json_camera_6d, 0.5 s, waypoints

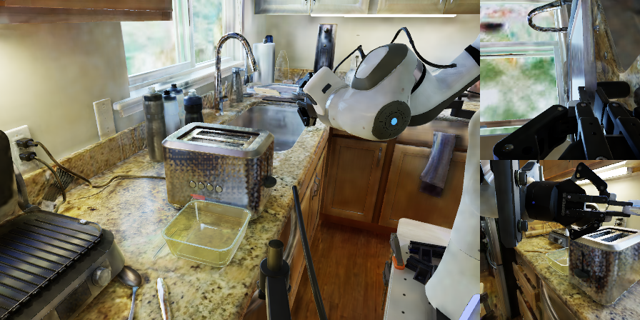R 149 -168 851, -31 -30 90, -1 95 31, 13. Camera 482, 0 -91 -41
{"arm": {"position": [0.149, -0.168, 0.851], "rotation": [0.950, -0.091, 0.299, -0.007, 0.950, 0.313], "gripper": 0.013}}

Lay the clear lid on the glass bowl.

{"arm": {"position": [0.053, -0.102, 0.693], "rotation": [0.902, -0.179, 0.393, 0.024, 0.930, 0.368], "gripper": 0.000}}
